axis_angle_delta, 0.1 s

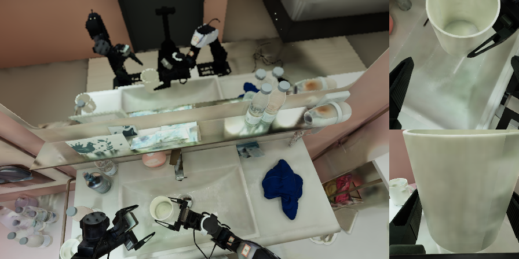R 330 127 237, 41 91 11, 91 -41 0, 78. L 293 188 298, 39 -66 -64, -86 -50 -1, 100. Camera 207 24 1101, 45 -6 -89, -12 -99 0

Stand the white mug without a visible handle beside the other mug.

right position: -0.6 0.9 -0.8; rotation: -0.29 0.29 0.91 1.7; gripper: 3.7
left position: 0.2 -0.6 0.2; rotation: -0.02 0.43 -0.90 1.4; gripper: 10.1
